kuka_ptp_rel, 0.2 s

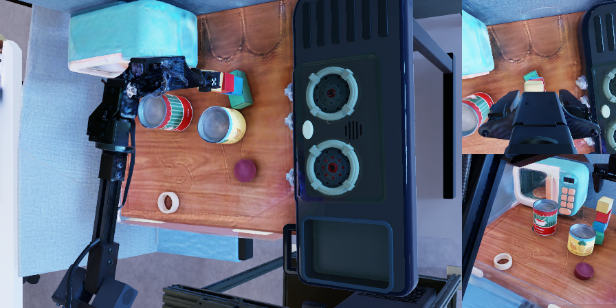R joints -5 33 -32 0 75 0, 467 -43 147, 21 -3 -98, -11 -99 1, 52. Camera 364 -489 755, -2 53 -85, 3 -85 -53

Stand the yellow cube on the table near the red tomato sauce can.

PTP_REL {A1 0.02, A2 0.09, A3 0.29, A4 -0.01, A5 -0.37, A6 0.04}
